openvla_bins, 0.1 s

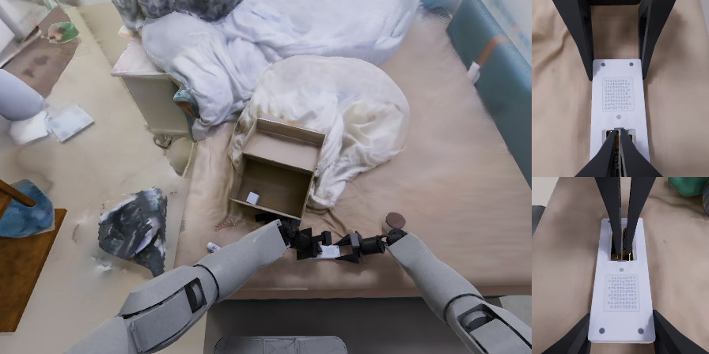R 264 275 966, -85 29 44, -2 -85 53, 45. L 193 266 956, 70 41 59, -3 84 -55, 4. Base. Camera 976, 0 -54 -84

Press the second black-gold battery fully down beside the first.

128 128 128 128 128 128 92 127 128 130 129 127 128 13 128 128 128
